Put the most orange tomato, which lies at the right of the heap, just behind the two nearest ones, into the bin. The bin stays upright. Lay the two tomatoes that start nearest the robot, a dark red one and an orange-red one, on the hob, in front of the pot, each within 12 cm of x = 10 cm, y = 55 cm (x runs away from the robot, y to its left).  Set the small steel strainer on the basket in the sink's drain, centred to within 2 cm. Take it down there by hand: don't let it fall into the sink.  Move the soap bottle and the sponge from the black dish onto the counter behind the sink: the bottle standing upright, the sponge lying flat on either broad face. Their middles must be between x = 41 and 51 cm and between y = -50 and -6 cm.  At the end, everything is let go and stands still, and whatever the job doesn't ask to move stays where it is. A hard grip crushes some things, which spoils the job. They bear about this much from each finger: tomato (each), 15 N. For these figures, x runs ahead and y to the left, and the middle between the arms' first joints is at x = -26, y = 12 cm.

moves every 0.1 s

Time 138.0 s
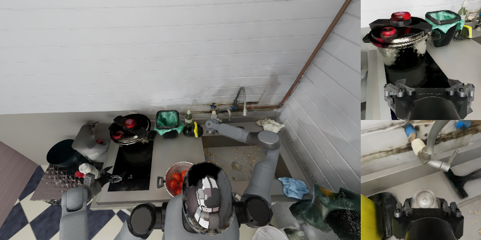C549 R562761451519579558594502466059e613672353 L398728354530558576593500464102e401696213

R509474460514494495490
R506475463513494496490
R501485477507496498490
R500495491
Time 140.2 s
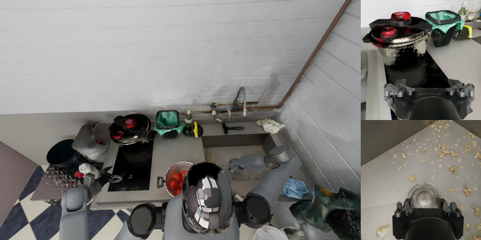C549 R613823395533586539575501434059e631683339 L398728354530558576593500464102e401696213

hold
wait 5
R500504499
R500506500
R500505499500500500514
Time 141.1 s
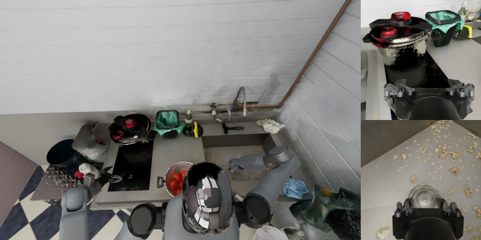C549 R614824396533586539575501434060e631683339 L398728354530558576593500464102e401696213

R499504497500500501511
R499502497499500500507e504504495
hold
R496490496
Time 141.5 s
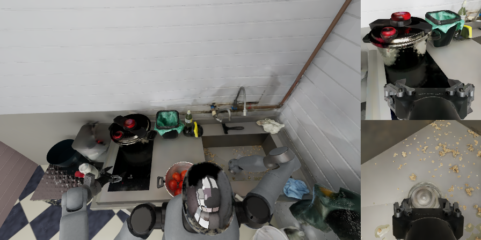C549 R613824395533586539575501434068e632684338 L398728354530558576593500464102e401696213

R494481492
R490467491500500501493
R488457491500500501493
R490454498501499500483
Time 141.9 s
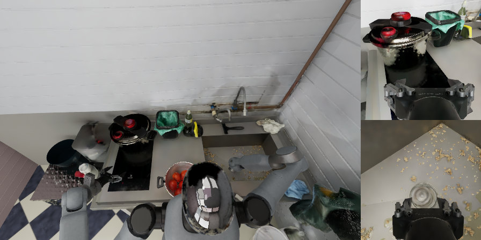C549 R610811392533586539575501434061e635676334 L398728354530558576593500464102e401696213

R491457503500499500486
R496475503500500500491e509493487
R498491502e507502491
R500500498
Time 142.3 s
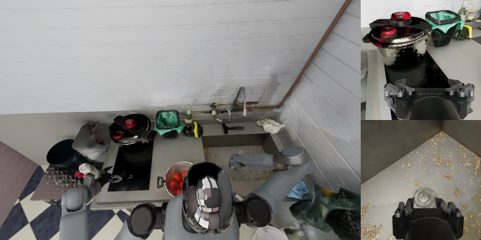C549 R608803393533586539575501434050e638672330 L398728354530558576593500464102e401696213

hold
hold
hold
hold
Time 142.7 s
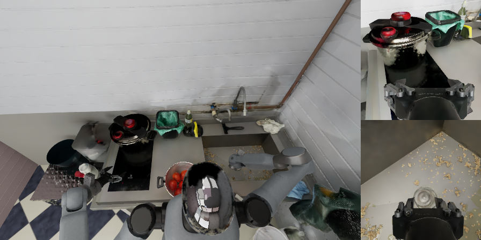C549 R608802393533586539575501434050e638672330 L398728354530558576593500464102e401696213

hold
hold
R489495508501496499500e496499505
R461481530502485496500e485497520
R422461556505472492500e468494537
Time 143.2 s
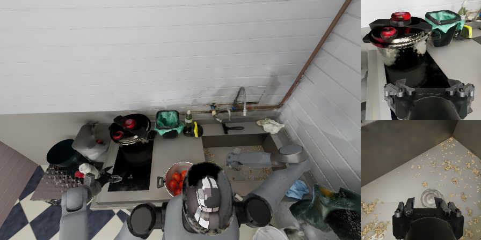C549 R599797400531584545584498446050e634672335 L398728354530558576593500464102e401696213

R388440571509463487500e453492549
R366425569513459484500e441491552
R412452538509475492500e463494530
R412448527511477492500e461495526
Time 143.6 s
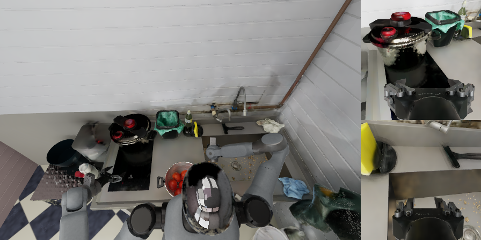C549 R558774422519571568598485487050e616669351 L398728354530558576593500464102e401696213

R395431527517473486500e449495530
R379424521519473490500e444494529
R425453505511484495500e465497516
R470481500504494498500e486498506
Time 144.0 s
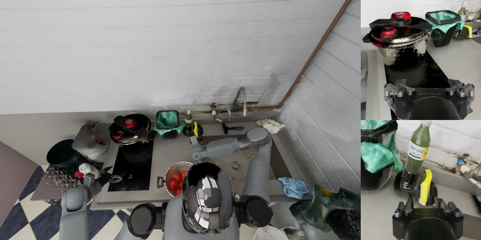C549 R524751429505554584596473511050e600668360 L398728354530558576593500464102e401696213

R494495500
hold
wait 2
R500502506501504500500
R501505511501509500500
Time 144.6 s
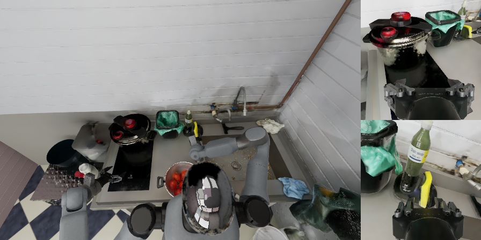C549 R523751431509553585596472507050e597668361 L398728354530558576593500464102e401696213

R500506509500507500500
R500505509500507500500e478493506
R502506511500510500500e474492507
R501504514501509500500
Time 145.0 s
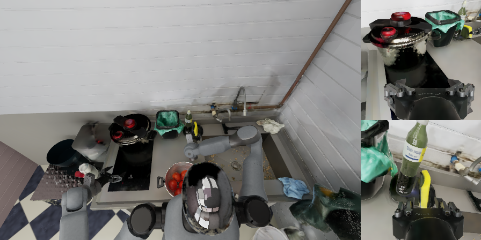C549 R523753434519553583596472496050e588668364 L398728354530558576593500464102e401696213

R503506514501506500500
R504508513500503500500e489498502
R504509513500502500500e490496502
R504505510
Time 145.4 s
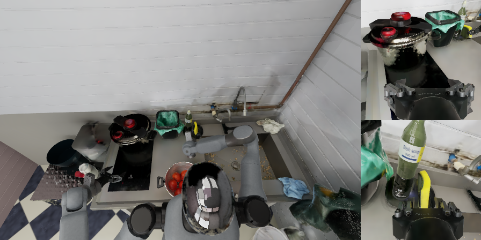C549 R525756439522552582596472492050e584668365 L398728354530558576593500464102e401696213

R503506509
R503509510
R503507509
R502504504500500500478e495497501
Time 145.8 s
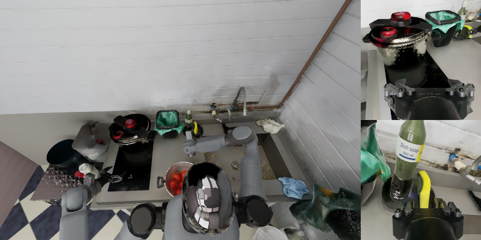C549 R526758443523552582596473491047e584669365 L398728354530558576593500464102e401696213

R500502501500500500478e495495500
R500501500500500500471
R500501500500500500483
R500501500500500500483
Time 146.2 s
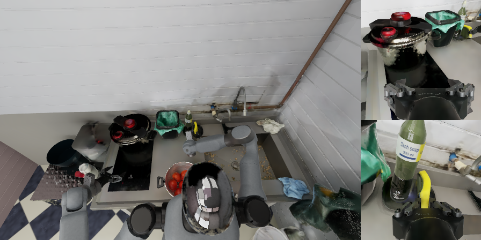C549 R526758443523552582596472491018e583668365 L398728354530558576593500464102e401696213

R500502500500500500489
R500501500500500500493
R500501500500500500494
R503491498500500500494
R506480496500499500494
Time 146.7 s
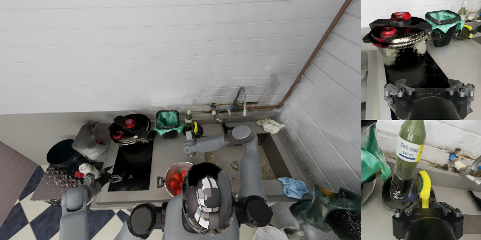C549 R526756442522552582596472492014e584666364 L398728354530558576593500464102e401696213

R513468488499494496490
R518464480499490492490
R520467474499487490490e526456481
R519472472499486489490e525456478
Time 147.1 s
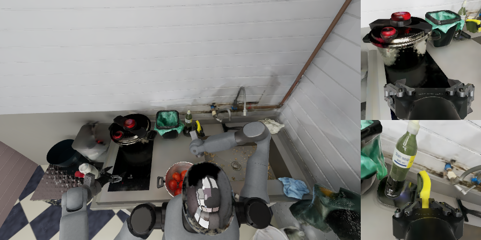C549 R533744434516552584592461506014e594652358 L398728354530558576593500464102e401696213

R520473472499486489490
R520474472498486489490
R520473472498486489490
R520472472499486489490e529464463
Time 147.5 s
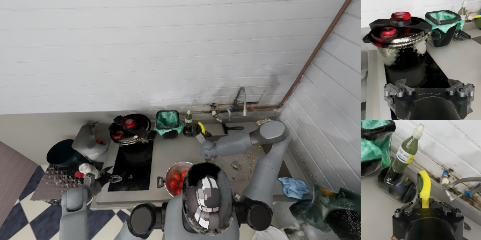C549 R541733423507552585581448526014e606638347 L398728354530558576593500464102e401696213

R519474474499487490490e528468461
R518476476499488491490
R511486486500493495490
R505495495
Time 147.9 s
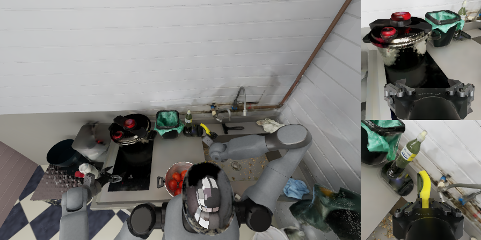C549 R546726416501553585571440537014e614630335 L398728354530558576593500464102e401696213

hold
hold
hold
R508502506501502499490e501502501
R529513521502506497490e501509506
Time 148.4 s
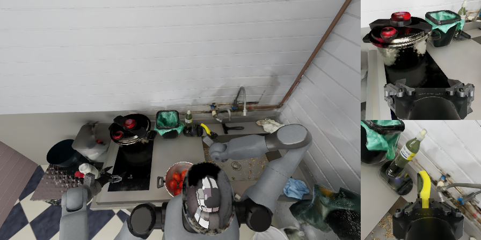C549 R549727418502552585571439535014e614631336 L398728354530558576593500464102e401696213

R561528539503511492490e502518513
R594543549504515487490e502526517
R620552548506516481490e502533520
R638555539506514475490e503538520
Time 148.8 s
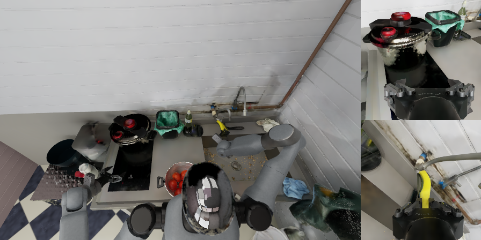C549 R587743436527542587561423518014e615641343 L398728354530558576593500464102e401696213

R645553525504511471490e503541518
R640543513503507469490e503541516
R623532504502502469490e503540513
R599521498501499472490e502535510
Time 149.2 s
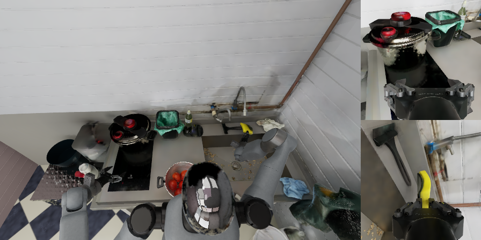C549 R638759441546522586524404512014e616656349 L398728354530558576593500464102e401696213

R572513496500498478490e501527506
R542506497500498487490e501517503
R517501499500499495490e500507501
R503499501
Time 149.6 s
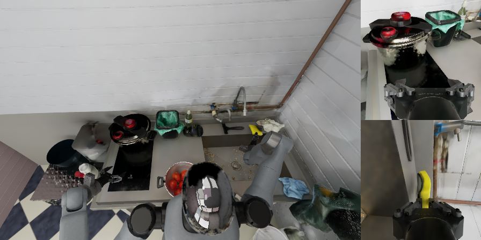C549 R653761440547515587509401513014e616663350 L398728354530558576593500464102e401696213

hold
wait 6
R500502505
R500505511
R499506512
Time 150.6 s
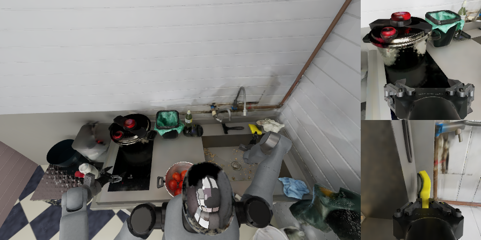C549 R653762442547515587508401513014e615664351 L398728354530558576593500464102e401696213

R499505512
R500506513
R500505513
R500505512
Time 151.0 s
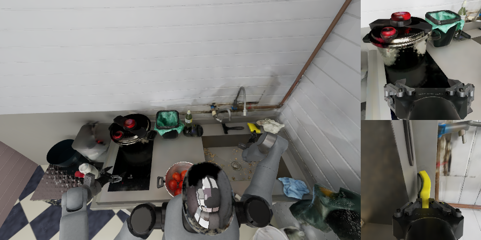C549 R653764447547515587508401513014e614668353 L398728354530558576593500464102e401696213

R500506513
R500506512
R499505512
R499505512
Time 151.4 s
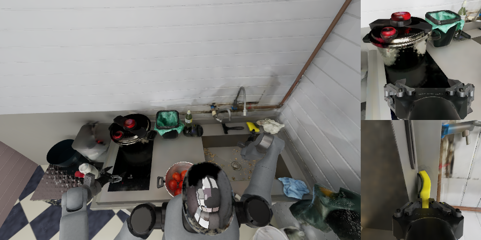C549 R653766452547515587508401512014e612671354 L398728354530558576593500464102e401696213

R499504508500500500522
R500502502500500500522
R501502499500500500518
R501501500500500500505
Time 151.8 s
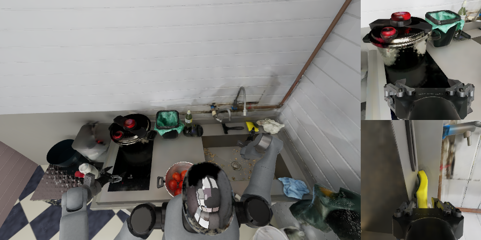C549 R652767454547515587508401512035e611672355 L398728354530558576593500464102e401696213

R498500494
R495499489
R494500486
R495499485
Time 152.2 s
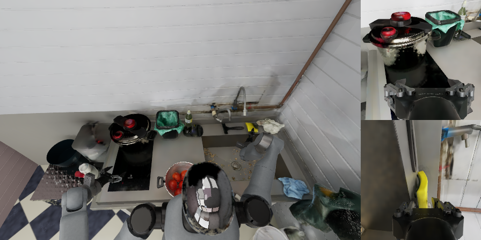C549 R650767450547514587508401512035e612671354 L398728354530558576593500464102e401696213

R495498485500500501500
R495498486
R496498487
R498499491
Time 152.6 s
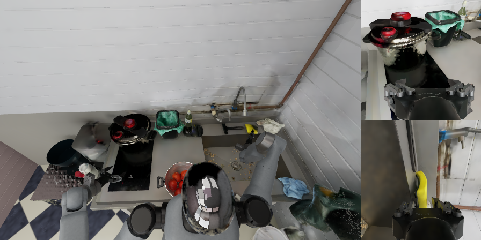C549 R647766446546515587509401512035e613667353 L398728354530558576593500464102e401696213

R498490489501500507526
R497480485502499514526
R498476484502499515537
R498479485502500513523
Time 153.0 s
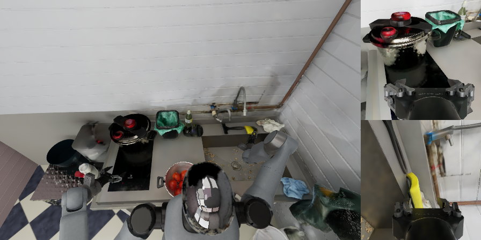C549 R646758441542519589526404509071e619658347 L398728354530558576593500464102e401696213

R499489491501500508514
R500497496
R501501497
R501501498
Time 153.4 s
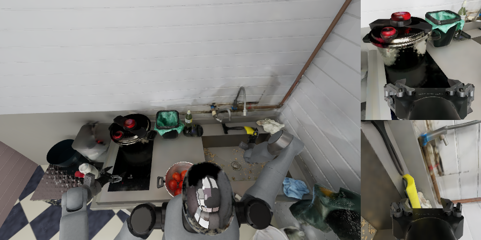C549 R645756440541521589530405508079e621655344 L398728354530558576593500464102e401696213

R501501499
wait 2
R493502502500500503500e499500501
R471504510500500511500e496498503
R437504521501499522500e491495506
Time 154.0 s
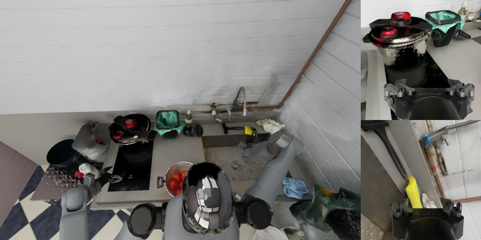C549 R639759441539526588541409508079e620654345 L398728354530558576593500464102e401696213

R399499530502496532500e486492508
R369493531501493538500e483490509
R346481527500491542500e480488510
R401483515500493525500e487492506
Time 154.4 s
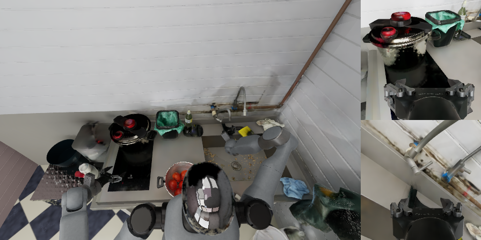C549 R590756452515540591580441513079e614651348 L398728354530558576593500464102e401696213

R394474507500491525500e487492505
R365465498498489535500e485492506
R393465500500489524500e487493505
R407463492500490522500e489493504
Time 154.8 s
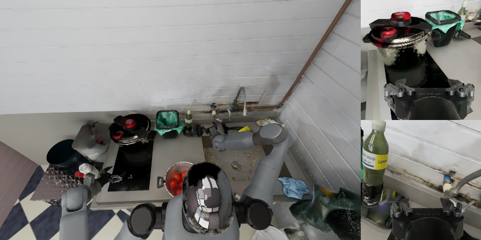C549 R547744453488541590594475524079e609648350 L398728354530558576593500464102e401696213

R397458484498490527500e487494505
R391449480499488525500e485492505
R436466485499492514500e492495502
R475486493500497505500e497498501
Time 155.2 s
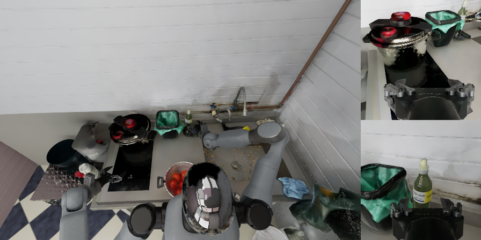C549 R515730447466536587593501536079e606646351 L398728354530558576593500464102e401696213

R494497498
R498500499
hold
hold
hold
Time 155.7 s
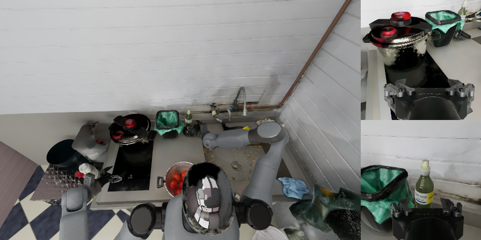C549 R515729447466536587593501536079e605646351 L398728354530558576593500464102e401696213

hold
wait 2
R498502506
R497504511
R496505514
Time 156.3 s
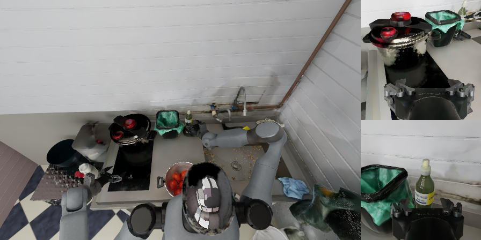C549 R514730449466536587593501536079e604647353 L398728354530558576593500464102e401696213

R498503510
R497503510
R496503512
R495504513
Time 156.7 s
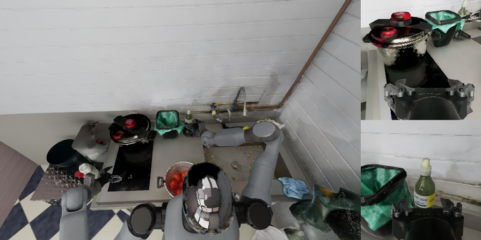C549 R512732453466537587593501536079e602649355 L398728354530558576593500464102e401696213

R496504513
R495505514
R496504513
R496504512
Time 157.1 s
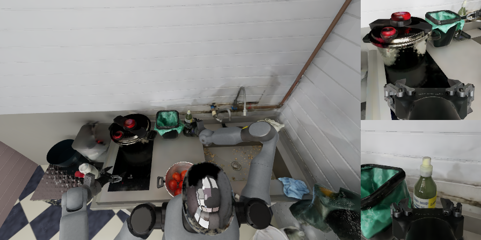C549 R510734458466536587593501536079e599651357 L398728354530558576593500464102e401696213

R496504513
R497503508500499500484
R499500504500500500484
R501500501500500500477
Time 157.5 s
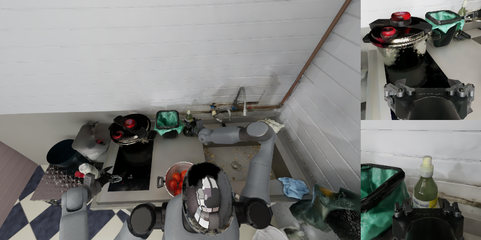C549 R509735460466537587593501536064e597653358 L398728354530558576593500464102e401696213

R501500501500500500485
R501500501500500500483
R501500501500500500487
R501501501500500500488
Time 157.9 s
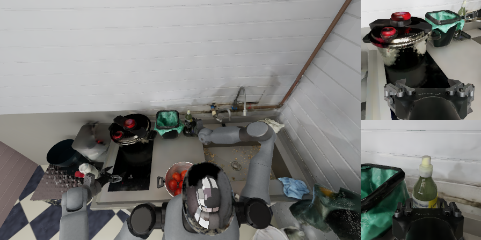C549 R509735461466537586593501536056e597652357 L398728354530558576593500464102e401696213

R501501500500500500488
R501488500
R501476500
R511459501501503501490
R520450501502505501490
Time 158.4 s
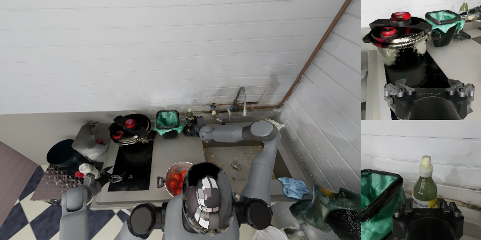C549 R513727460468538587594501534056e601647354 L398728354530558576593500464102e401696213

R534453501502508501490
R541460500501510501490
R542466499501510500490
R537467499502509500490
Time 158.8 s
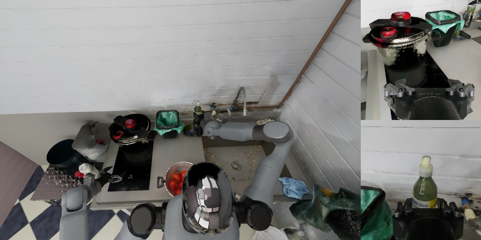C549 R529713460480537591598501521056e608640347 L398728354530558576593500464102e401696213

R521479499501505500490
R506490500e507500496
R499497500e503503500
R499496501
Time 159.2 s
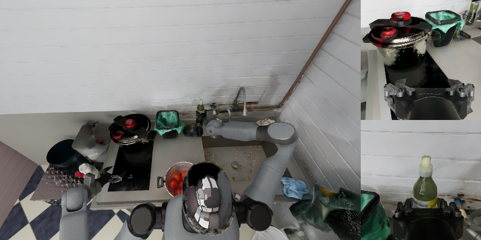C549 R532710459483538591598501518056e611639345 L398728354530558576593500464102e401696213

R500495501
R500495501
R500495501
R500497500
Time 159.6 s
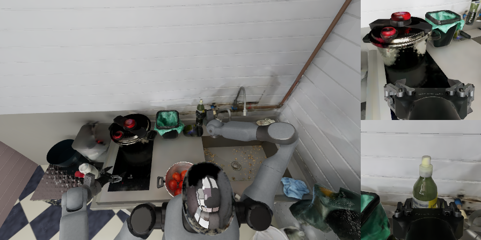C549 R532709460483537591598501518056e611639345 L398728354530558576593500464102e401696213

hold
hold
hold
R529525507500503501490e510512500
R584574512500508501490e527534498
